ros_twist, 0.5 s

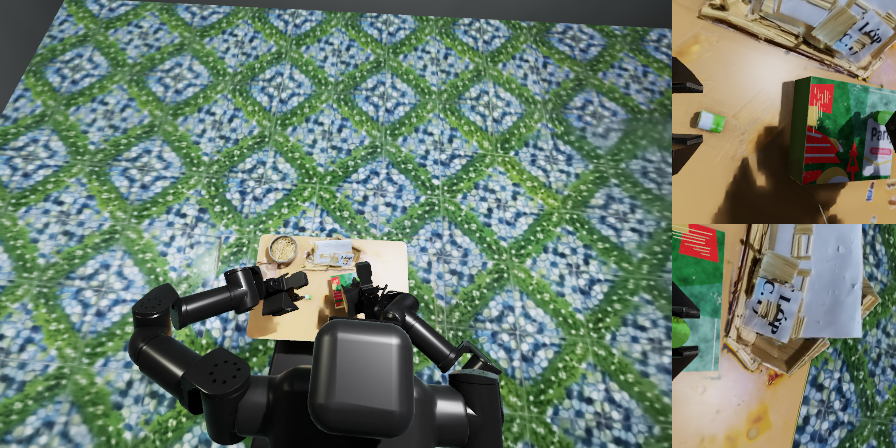R 375 -48 88, 59 14 -80, 25 -97 1, 18. L 317 172 78, 15 -48 -87, -96 -29 0, 30. Camera 75 46 1335, 39 0 -92, 5 -100 2

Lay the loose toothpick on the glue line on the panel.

right_twist: {linear: {x: -0.064, y: -0.170, z: 0.115}, angular: {x: 0.09, y: -0.22, z: 0.22}}
right_gripper: {position: 0.000}
left_twist: {linear: {x: -0.055, y: -0.119, z: 0.000}, angular: {x: 0.14, y: -0.05, z: -0.56}}
left_gripper: {position: 0.032}
